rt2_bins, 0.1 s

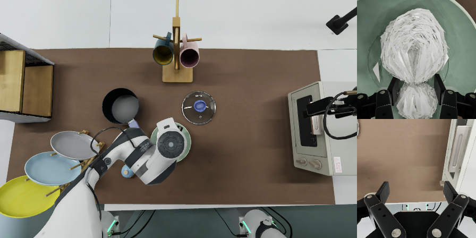R 519 -413 322, -13 -2 -99, -2 -100 2, 88. L 440 18 29, 0 0 -100, 91 -42 0, 54. Camera 458 -4 749, 12 0 -99, -1 -100 0

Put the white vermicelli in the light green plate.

0 128 128 128 128 128 128 0 128 128 129 128 128 128 97
